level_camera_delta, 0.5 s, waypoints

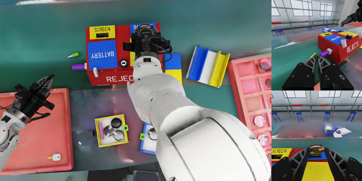R -4 693 273, -4 53 85, 100 1 4, 39. L -347 740 115, 45 41 79, 87 0 -49, 0. Camera 868, -5 99 9, 100 5 0

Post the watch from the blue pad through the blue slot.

R494510504500499499486 L500500500500500500500
